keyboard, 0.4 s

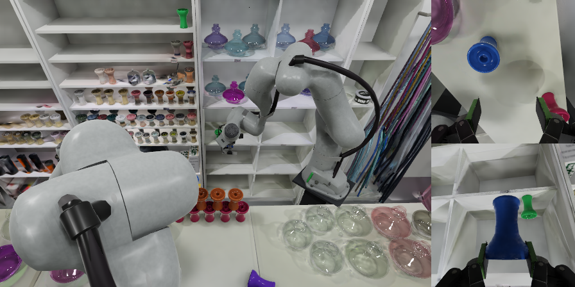R 92 916 1147, 5 69 72, -100 0 8, 54. L -346 764 504, 17 98 -3, 30 -3 95, 80. Camera 1136, 0 65 76, 100 0 0

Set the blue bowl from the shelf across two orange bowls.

R> a3 r31 s48 q6 x40 L> a20 f15 s10 i1 q2 j3
